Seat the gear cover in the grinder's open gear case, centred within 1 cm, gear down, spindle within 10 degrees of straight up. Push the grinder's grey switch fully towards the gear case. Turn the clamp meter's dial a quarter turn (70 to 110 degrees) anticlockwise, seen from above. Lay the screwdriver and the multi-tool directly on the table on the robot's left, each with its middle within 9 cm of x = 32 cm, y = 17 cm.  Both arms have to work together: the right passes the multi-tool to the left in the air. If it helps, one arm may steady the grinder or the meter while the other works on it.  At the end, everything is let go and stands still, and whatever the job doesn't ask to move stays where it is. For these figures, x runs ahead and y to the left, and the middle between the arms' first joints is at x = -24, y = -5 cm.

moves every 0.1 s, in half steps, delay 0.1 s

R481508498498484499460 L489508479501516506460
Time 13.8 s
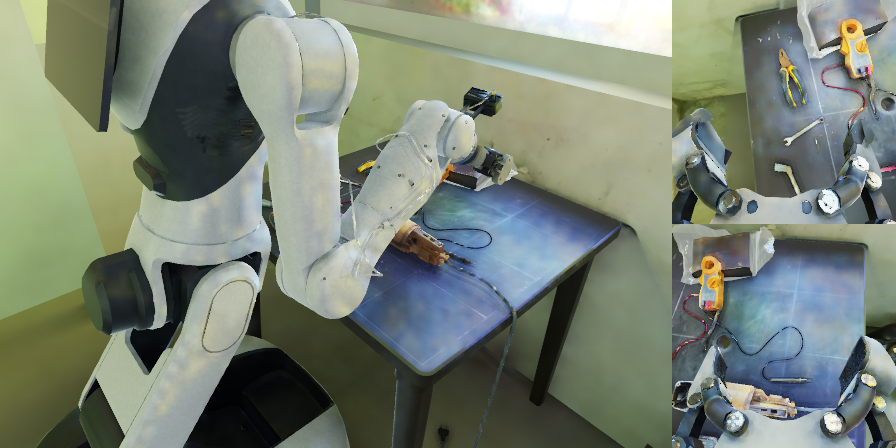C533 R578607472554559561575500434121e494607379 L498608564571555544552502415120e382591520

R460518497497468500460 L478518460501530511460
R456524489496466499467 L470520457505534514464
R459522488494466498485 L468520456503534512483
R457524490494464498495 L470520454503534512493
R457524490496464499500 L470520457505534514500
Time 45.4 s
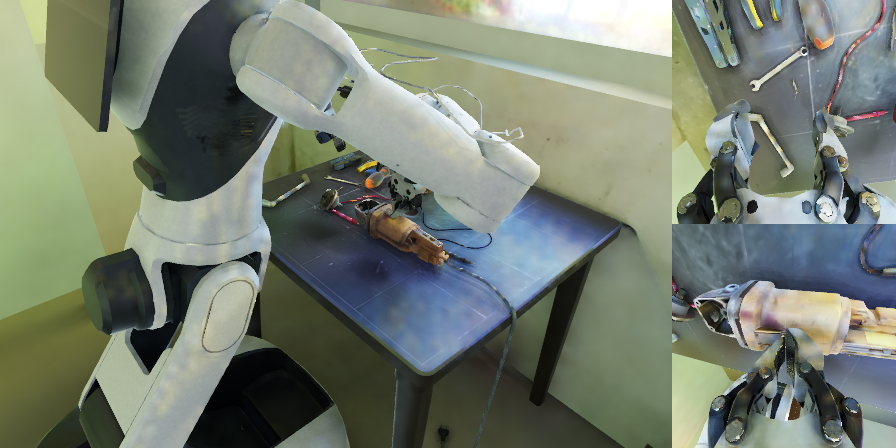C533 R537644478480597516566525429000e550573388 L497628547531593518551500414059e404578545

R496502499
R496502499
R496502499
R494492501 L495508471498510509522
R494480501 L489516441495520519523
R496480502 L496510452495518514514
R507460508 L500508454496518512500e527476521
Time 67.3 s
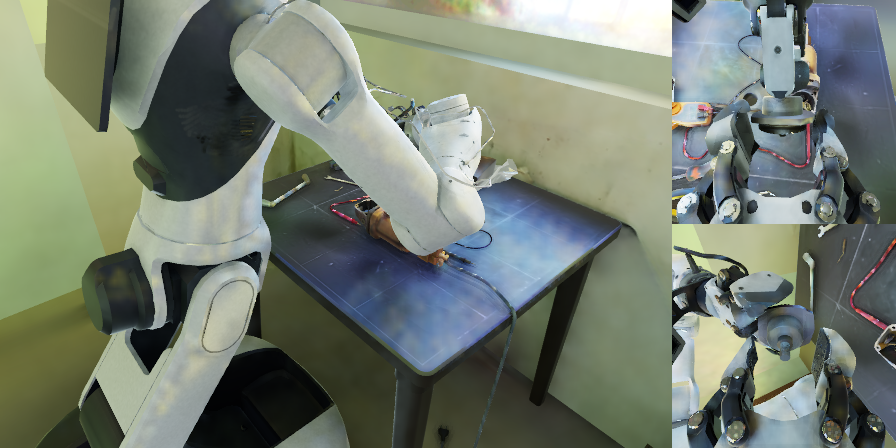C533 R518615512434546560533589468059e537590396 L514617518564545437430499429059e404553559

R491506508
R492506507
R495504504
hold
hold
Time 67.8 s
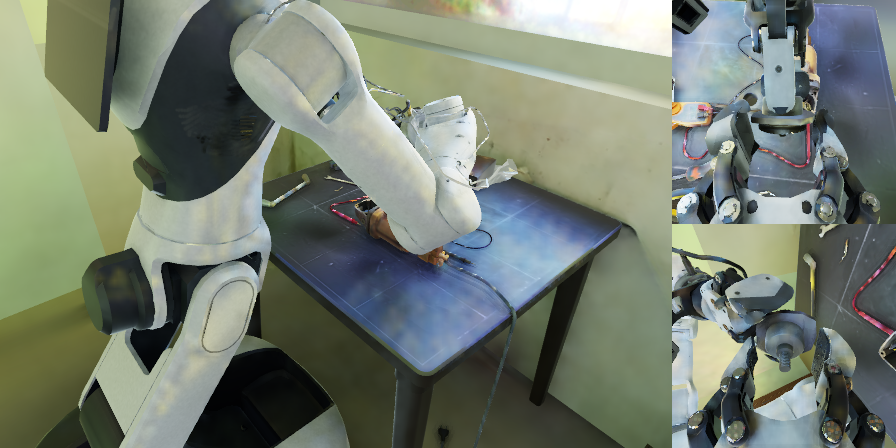C533 R517616513434546560533589468059e536591397 L514617518564545437430499429059e404553559

hold
R500500500500500500460
R500500500500500500460
R500500500500500500460
R500500500500500500462
R500500500500500500462
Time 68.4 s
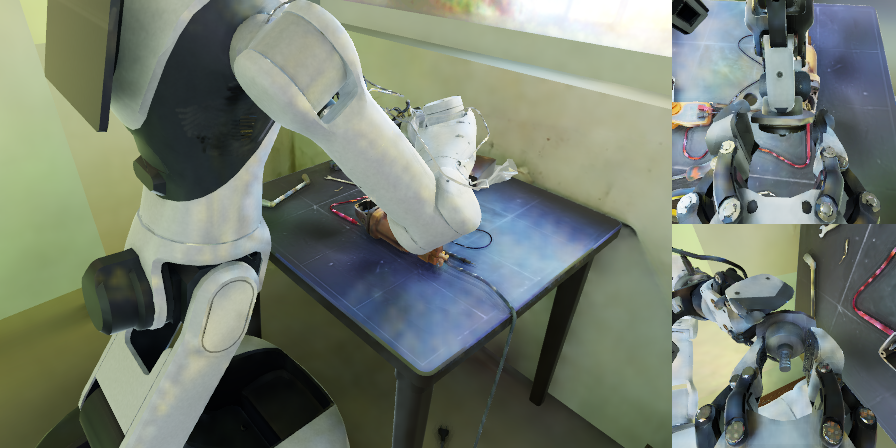C533 R517616513434546560533589468039e536591397 L514617518564545437430499429059e404553559

R500500500500500500462
hold
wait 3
L500500500500500500527
L500500500500500500527
L499502502500500500523
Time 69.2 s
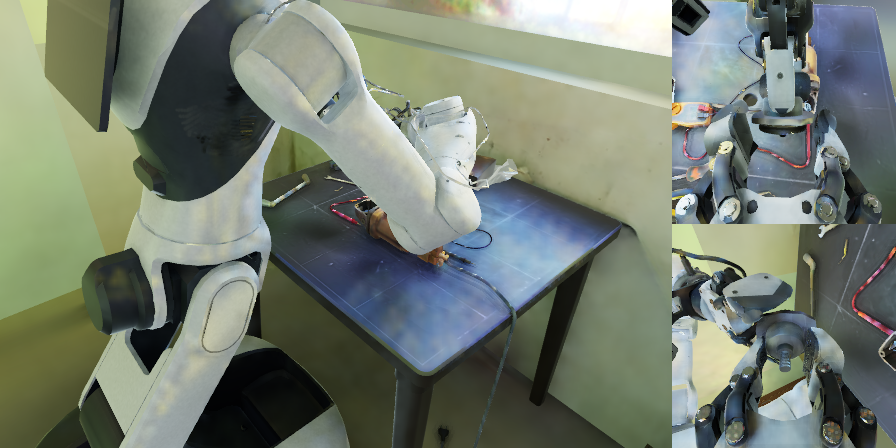C533 R517616513434546560533589468039e536591397 L514616518564545437430499429079e404553559

L499502502499500502506
hold
hold
hold
L481488518
L461474538
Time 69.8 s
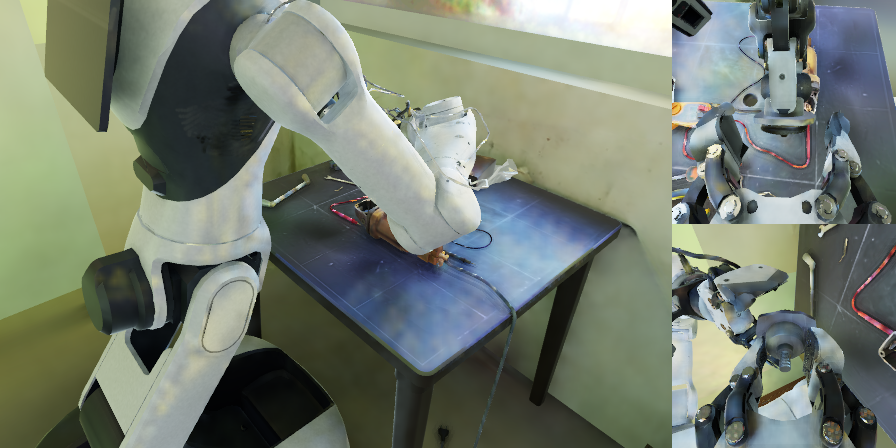C533 R517616513434546560533589468039e536591397 L513616518563545437430498429085e403552559

L460468545
R502502497499492492490 L465470546
R502508491501482483490 L462472549
R503508492501482483490 L467476550
R503510492499482484490 L469482557
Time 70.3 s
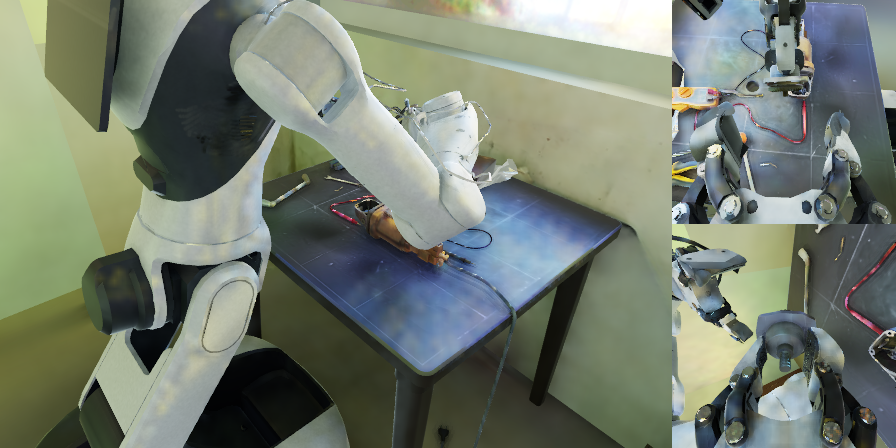C533 R517617512433551554543586472039e538589399 L503609530563545437430498429085e394547558

R503510492501480483490 L469486564
R502510494499482484490 L473490562
R503510492498482483490 L473490562
R502512491499480482490 L470490565
R503510492501482483490 L474492563
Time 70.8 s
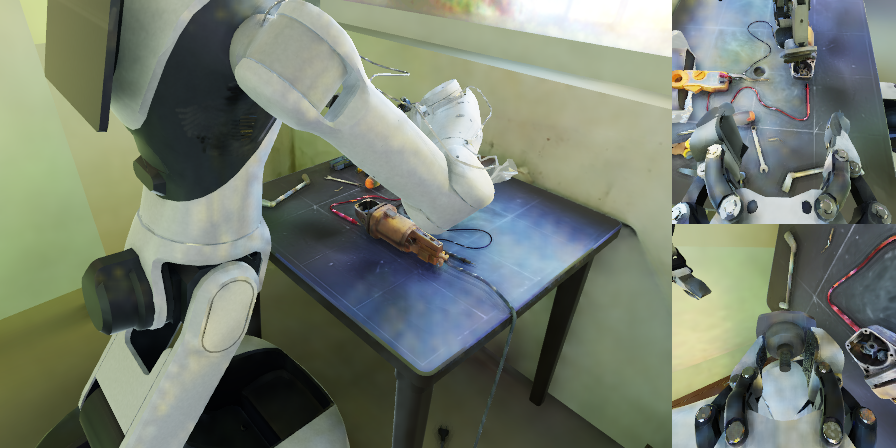C533 R517619510433562542560578481039e542584404 L495607545563545436429498429085e390544558

R503510490500478480490e525466517 L488494536
R504514488500472477490e529458522 L497496513
R510516487499472474490 L500496503
R508516486499472474490 L500496503e505484504
R503512487499472474490 Le505482504
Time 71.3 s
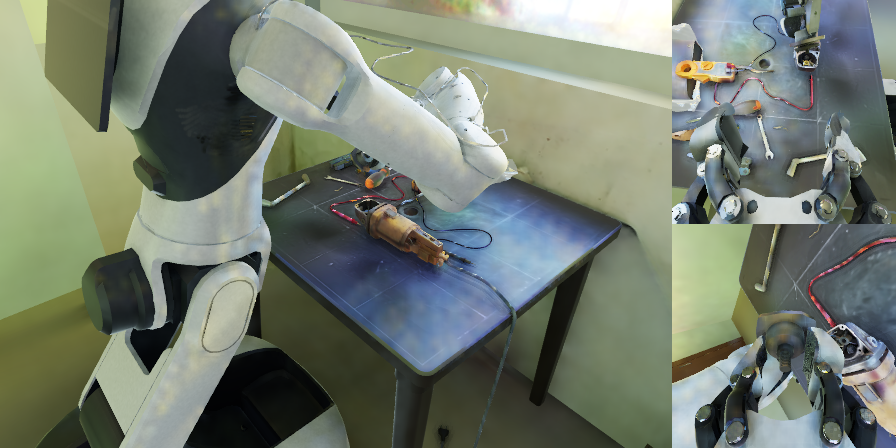C533 R518622507438574526577564499039e547576409 L493606549563545437430498429085e389543558

R504514488499472474490e520458523 L499498504
R503512490499472474490e521452521
R510514487499472472490
R507514488501470473490
R503514487501470476490
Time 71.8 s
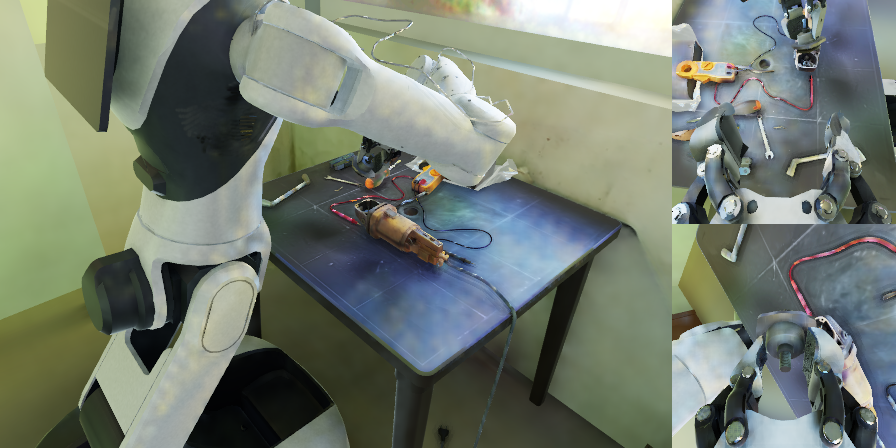C533 R519625505453587512587544521039e550568415 L493606549563545437430498429085e390541558

R503512487501472476490e513456520 Le505484504
R503512487499472474490e516448522 Le505484504
R508512486499470472490
R507512488499470474490
R504514485499470474490
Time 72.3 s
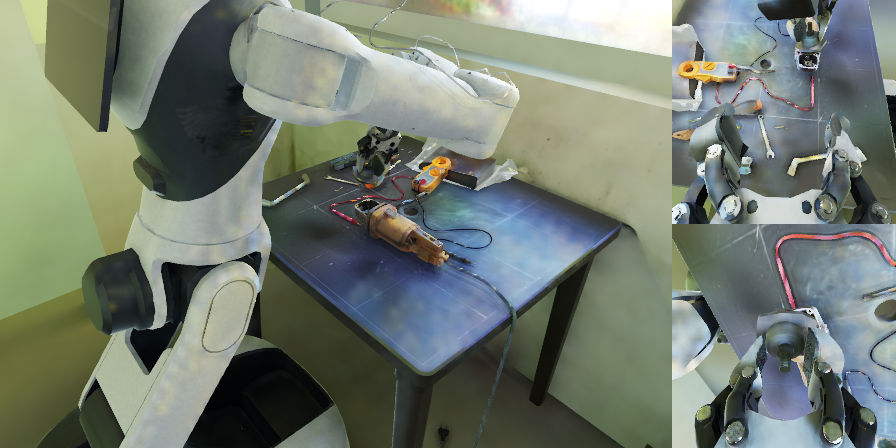C533 R519628502471596502586525544039e552559420 L493606550564545437430499428085e390540558

R505514486499472474490e506454522
R503512487499472474490e507446523
R513510487501470473490 Le506484502
R504508491499482484490 Le508484503
R502508491500486487490
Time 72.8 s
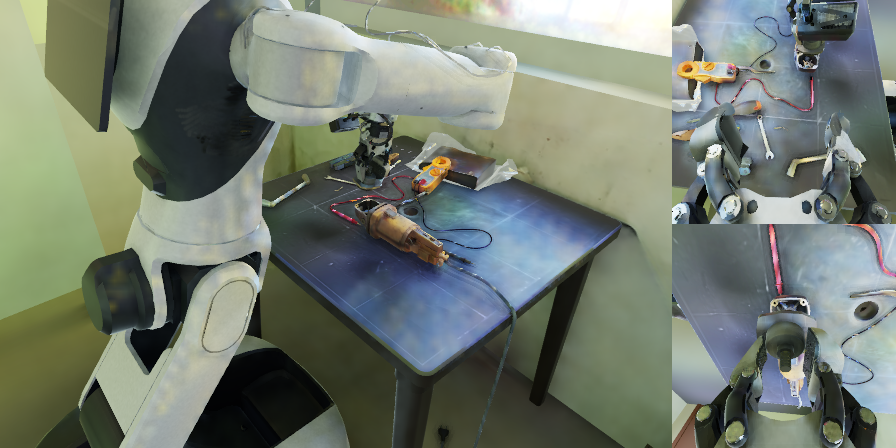C533 R519631499491600498577508563039e552552425 L493606549563545437430498429085e391538559

R506508492502480481490e498460519
R503508492499482484490e499454522
R509506492499480482490
R509510489500478480490
R503510490499482484490
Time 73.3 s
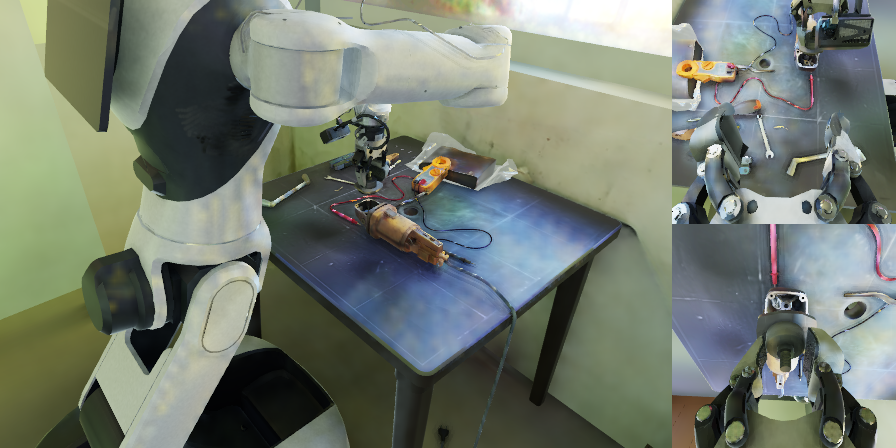C533 R519632497506600499565497576039e552546428 L493606549563545437430498429085e391538559

R502504494499492492490e496476512 Le506486502
Re498478509 Le506486502
R507498500
R504502501
hold
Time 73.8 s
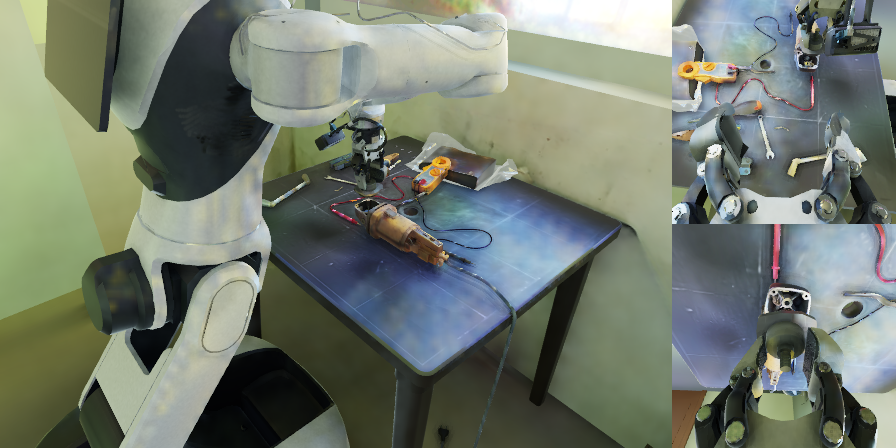C533 R519633496510599498562495579039e551543430 L493606549564545437430499429085e392536559

hold
hold
hold
hold
hold
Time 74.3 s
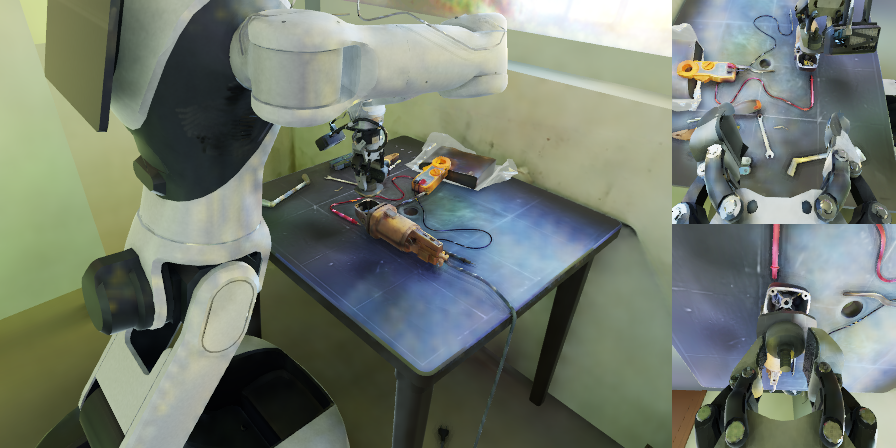C533 R519633497510599498562495578039e551544430 L493606549563545437430498429085e392536559

R500518503501504498490
R499532504501506498490
R497532498500506500490
R498524499
R500522500e493496512
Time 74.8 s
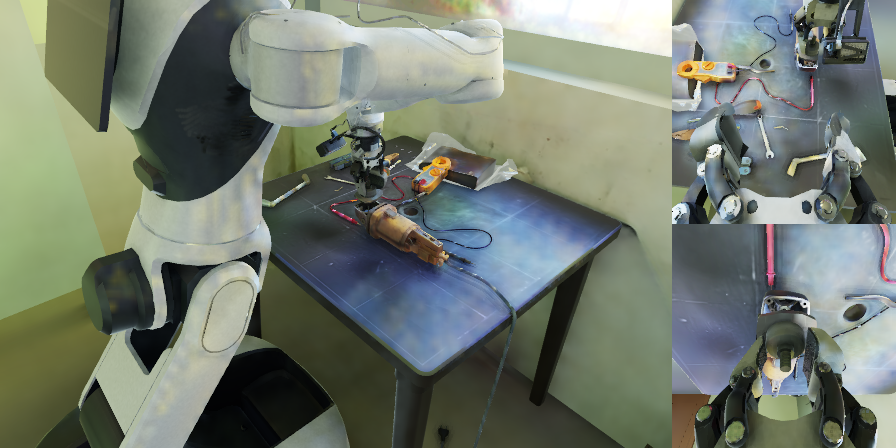C533 R520638497511599499565493576039e550546431 L493606549563545437430498429085e392536559

R498514499e493488512
R504510498
R503512500
R500514500
R498514499
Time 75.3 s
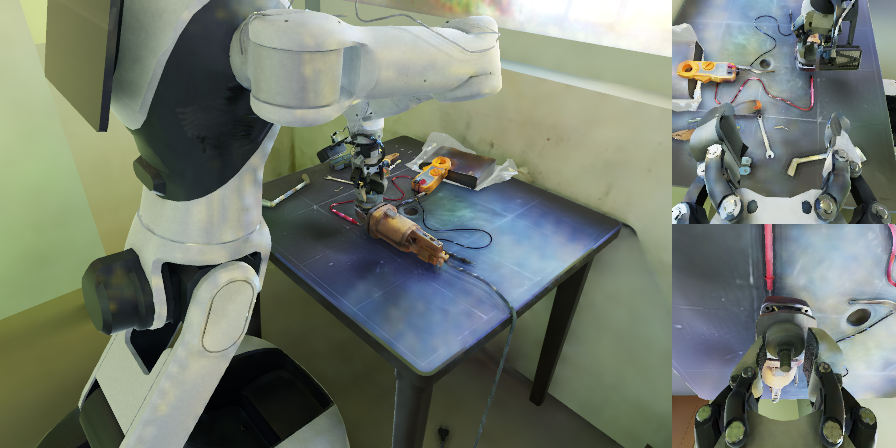C533 R520642497511599499565493576039e549546433 L493606549563545437430498429085e392536559

R500514500
R500514500
R498508499
R498504499
hold
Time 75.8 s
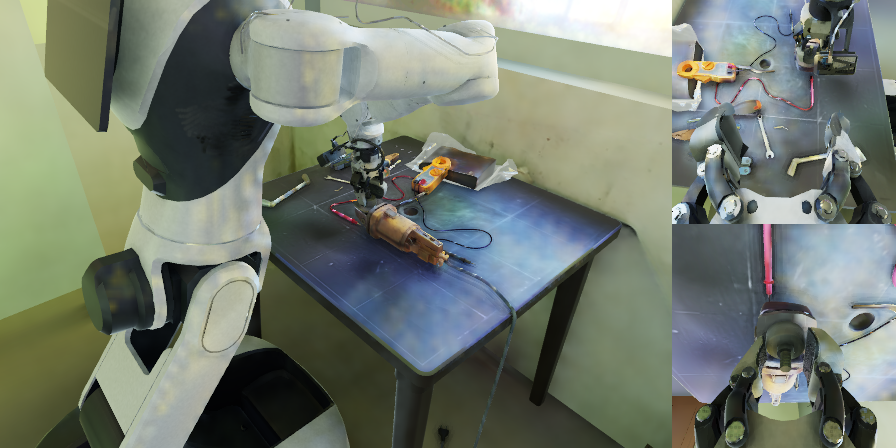C533 R520644497511599499565493576039e549547433 L493606549563545437430498429085e392536559

hold
R500500497498498499524
R500500497498498499524
R498500499500500500520
R500500500500500500505
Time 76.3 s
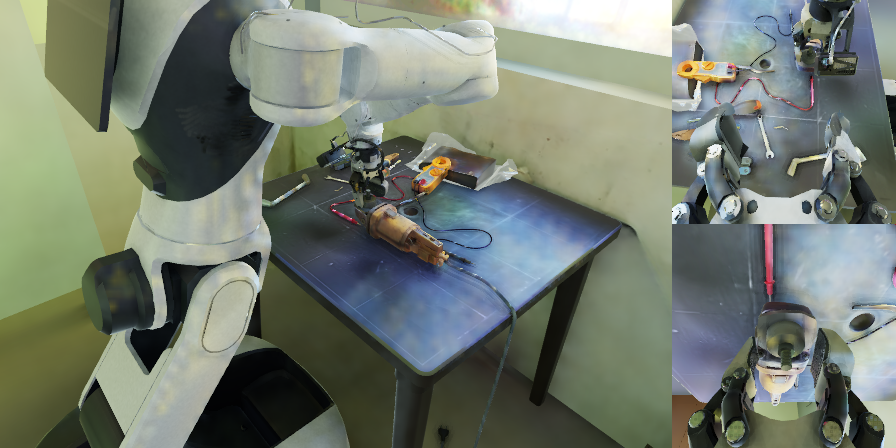C533 R520644497511599499565493576061e549546433 L493606549563545437430498429085e392536559

hold
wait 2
R498466499
R497430498
R496410505
R496412505
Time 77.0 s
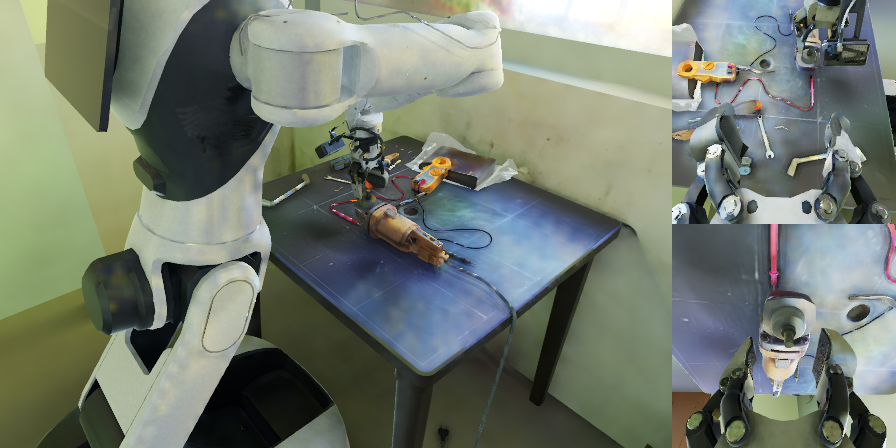C533 R519634497511599498565494576062e550542432 L493606549563545437430498429085e392536559

R498448503
R500482503
hold
hold
hold
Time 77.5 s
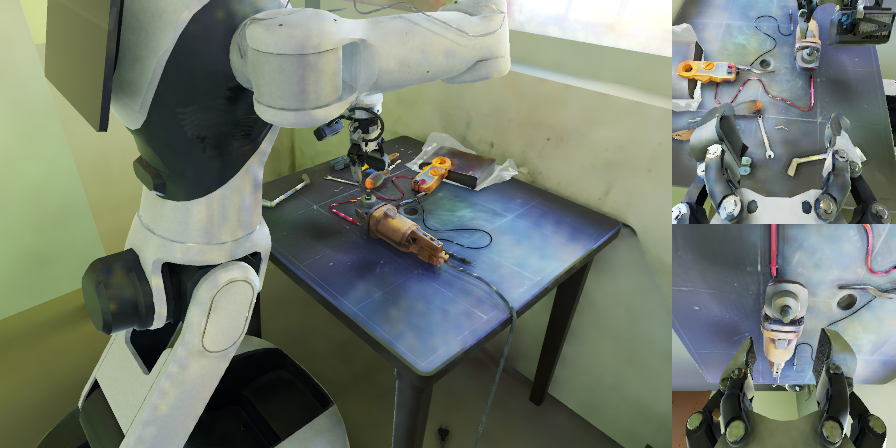C533 R519627497511599499564493576062e551538431 L493606549563545437430498428085e392536559

hold
hold
hold
hold
hold
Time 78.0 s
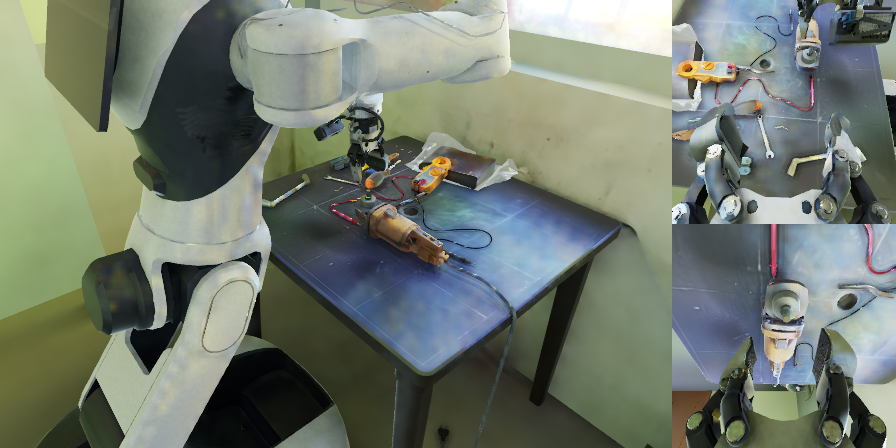C533 R519627497511599499565494576062e551538431 L493606549563545437430498428085e392536559

hold
hold
hold
hold
hold
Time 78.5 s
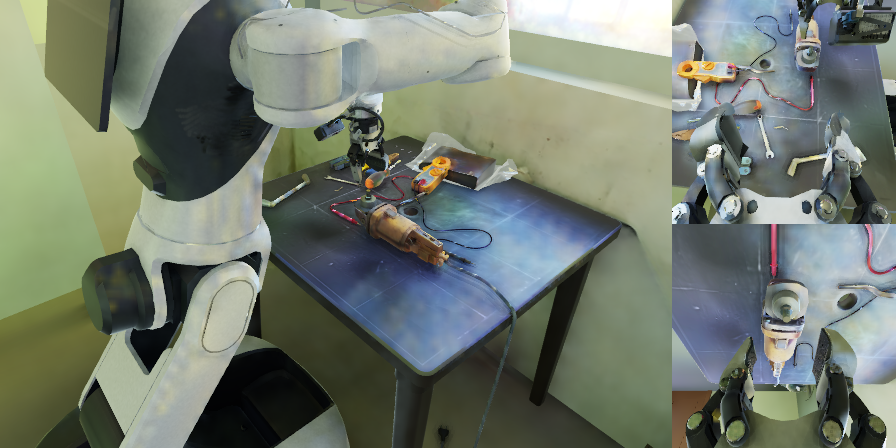C533 R519627497511599499565494576062e551538431 L493606549563545437430498428085e392536559

done
